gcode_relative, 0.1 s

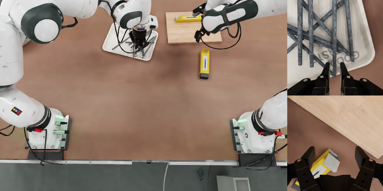R 493 -296 83, 1 -1 -100, 61 -79 1, 75. L 436 74 59, -10 8 -99, -62 -78 0, 20. Camera -222 21 1028, 35 2 -94, 2 -100 -1

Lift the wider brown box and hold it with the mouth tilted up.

T1 G91 G1 X-14.6 Y-1.1 Z-0.1 A-0.1 B0.0 C-4.0 S75.1
T2 G91 G1 X0.0 Y0.0 Z0.0 A0.0 B0.0 C0.0 S19.6
